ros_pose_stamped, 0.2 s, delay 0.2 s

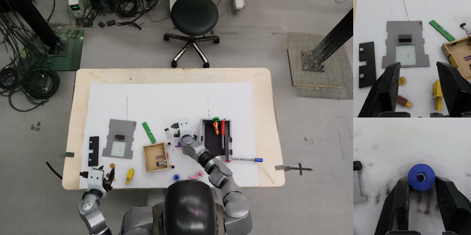R 360 -3 13, 61 10 -78, 19 -98 2, 25. L 170 288 171, 81 -16 -56, -17 -99 3, 39. Camera 65 38 1115, 31 -1 -95, -1 -100 1
right_pose: {position: {x: 0.3603, y: -0.0030, z: 0.0134}, orientation: {x: -0.940, y: -0.092, z: -0.329, w: 0.021}}
right_gripper: {position: 0.0252}
left_pose: {position: {x: 0.1697, y: 0.2884, z: 0.1711}, orientation: {x: 0.882, y: -0.066, z: 0.464, w: 0.054}}
left_gripper: {position: 0.0387}

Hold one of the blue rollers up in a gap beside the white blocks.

right_pose: {position: {x: 0.3601, y: -0.0005, z: 0.0369}, orientation: {x: -0.938, y: -0.095, z: -0.332, w: 0.030}}
right_gripper: {position: 0.0000}
left_pose: {position: {x: 0.2026, y: 0.2644, z: 0.1551}, orientation: {x: 0.856, y: -0.111, z: 0.499, w: 0.077}}
left_gripper: {position: 0.0472}
